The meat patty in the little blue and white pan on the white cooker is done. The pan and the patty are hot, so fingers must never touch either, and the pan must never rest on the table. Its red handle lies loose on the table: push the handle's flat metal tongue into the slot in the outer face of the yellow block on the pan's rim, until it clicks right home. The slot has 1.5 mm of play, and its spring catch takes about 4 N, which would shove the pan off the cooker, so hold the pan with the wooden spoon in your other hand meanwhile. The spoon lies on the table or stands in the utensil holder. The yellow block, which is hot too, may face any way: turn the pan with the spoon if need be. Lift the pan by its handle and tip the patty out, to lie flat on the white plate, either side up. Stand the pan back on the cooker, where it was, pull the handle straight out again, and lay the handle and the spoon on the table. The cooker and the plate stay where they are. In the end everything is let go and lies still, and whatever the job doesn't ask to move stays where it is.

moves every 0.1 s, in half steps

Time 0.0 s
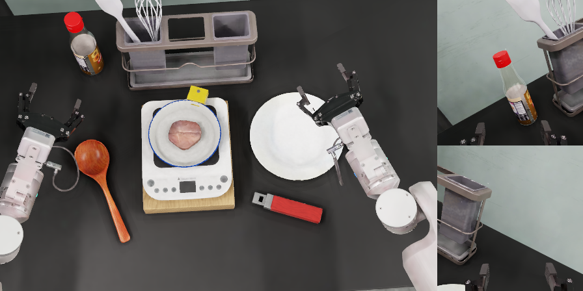C570 R544728363460509591585466541070e598703230 L430728353519511598592533478070e404702212

R490508471488488495470 L512506479495488494463
R479514444477478490470 L524512458489476487464
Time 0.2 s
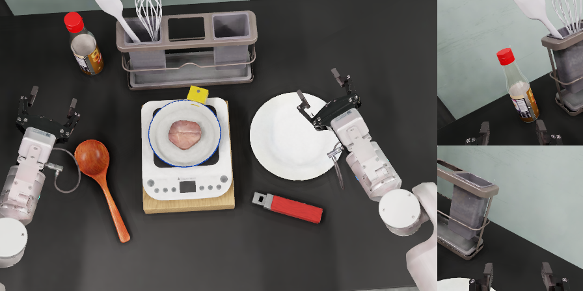C570 R543729359455516588582467547053e600702229 L430728351513513598594530484051e405703210

R487506459485484493479 L529512464493486489474
R484506457487484493495 L527512466493486489492
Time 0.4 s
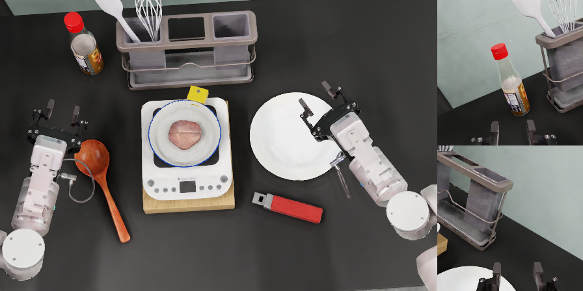C570 R541730355451522584578468554041e604699228 L432729347508515599596526488035e408705207

R479516440477478490500 L522514458489476487500
R486508457485484493500 L527510466491486489500
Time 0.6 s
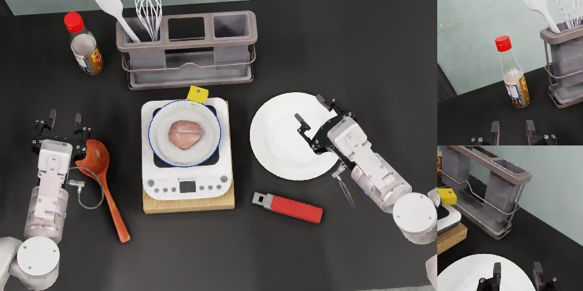C570 R540731350446529579574470561041e606697227 L434730344502518598597523494034e410706204

R485506459485484493500 L527510466491486489500
R477516440477478490500 L522512458489476487500
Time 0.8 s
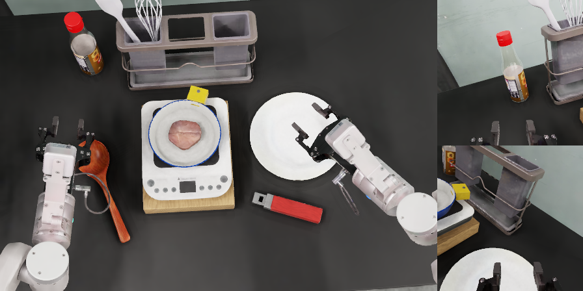C570 R538732345442536573568472568041e609694226 L436731341495521598598519501034e413707202

R485508459485484493500 L527510466493484489500
R484508457485484493500 L527512466493484489500
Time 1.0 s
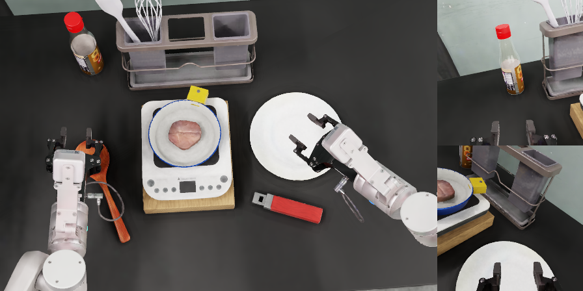C570 R536733340439542567563474573041e612692226 L438732337490524597599515506034e417709199

R479514440477478490500 L524514456489476487500
R485506459487484493500 L527512466491486489500
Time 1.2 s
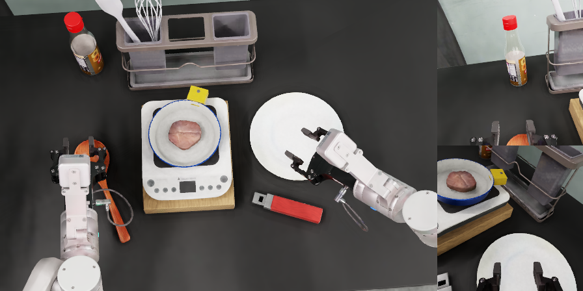C570 R535735335436549559557478579041e614690227 L441734333484528595598512513034e422711197

R483506460487484493500 L527512466491486489500
R477514440477476490500 L524514456489476487500
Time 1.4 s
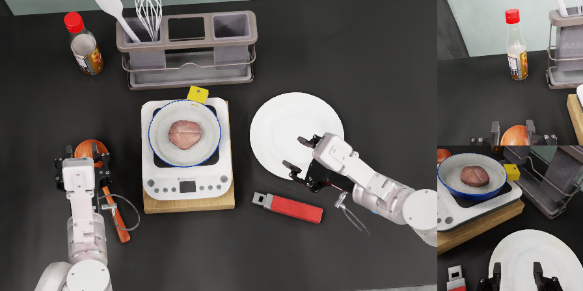C570 R533736330434554552551482584041e615688228 L442734330478532592598509520034e426712195

R485504461485484493500 L529510468493484489500
R489504467487486493500 L524510472493486489500
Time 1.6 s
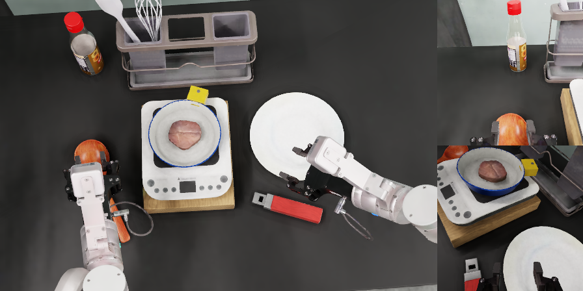C570 R531737326432559545545486588041e616686229 L445735327474535590597506525034e431713194

R484510457483484493500 L517510467491482491500
R483506458485484493500 L525512466491484489500
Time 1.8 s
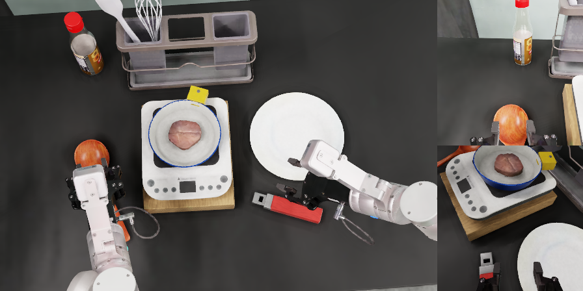C570 R530738322432562539541489590041e616686230 L445736324471538588595505530034e434713193

R490502477492490497500 L518508481497492494500
R494502481494492498500 L511506485497492494500
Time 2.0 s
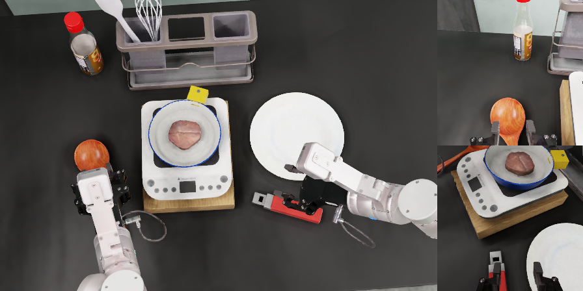C570 R529738319431565533537492593041e616685231 L448737322468540586594503534034e438713192

R494506477492492495500 L509506483497490494500
R494506479492492495500 L513506483495492494500e508500501
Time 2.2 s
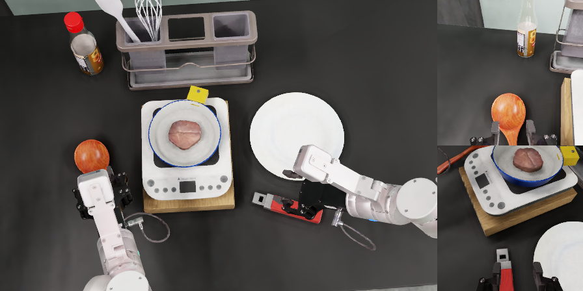C570 R528739317431566529534495594041e616684232 L448738320466543584593501537034e440713191

R493504483492492495500 L511506485496494496500e498500504
R495504486494494496500 L507500491498496498500
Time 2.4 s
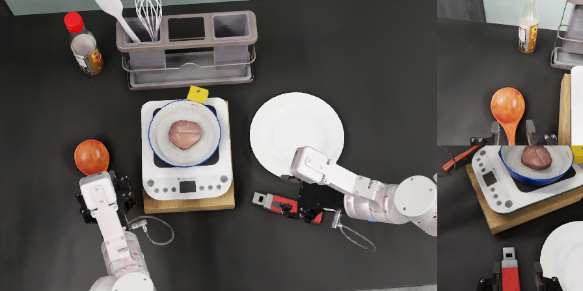C570 R528739315431568525532497595041e616684233 L449738319465544583592500539034e440713191

R495502488496494498500 L507502491498494498500
R493504485494494498500 L507502489496494498500
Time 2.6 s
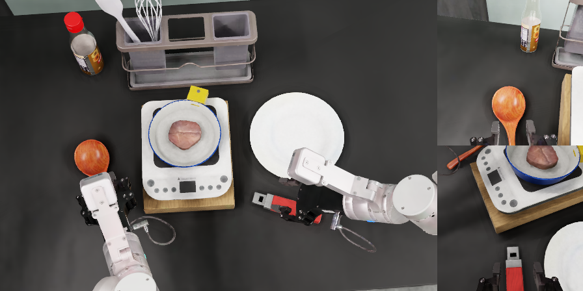C570 R527739314431569523530498595041e616684233 L450738318463545582591500541034e441713191

R495504486494494498500 L509504489496494496500e498500506
R497502492 L507504493e487500509
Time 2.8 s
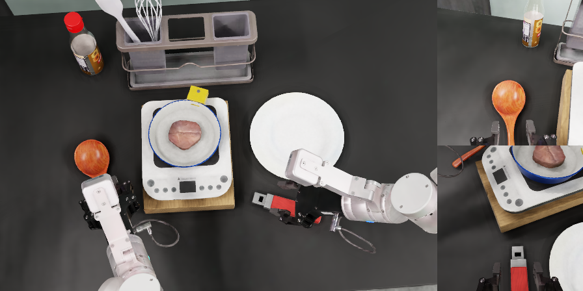C570 R526740312431570520528500596041e616684234 L451739316462547580590499543034e441713192

hold
hold
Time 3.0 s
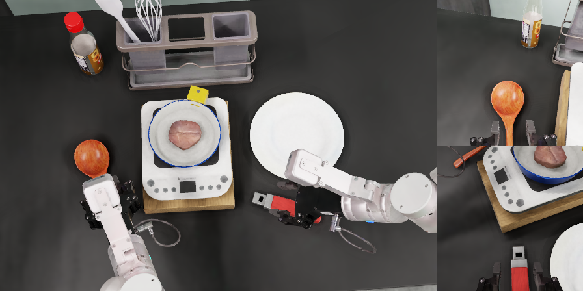C570 R526740312431570520528500596041e616684234 L451739316462546580590499543034e440713192

hold
hold
R508522503500498500500 L496522500
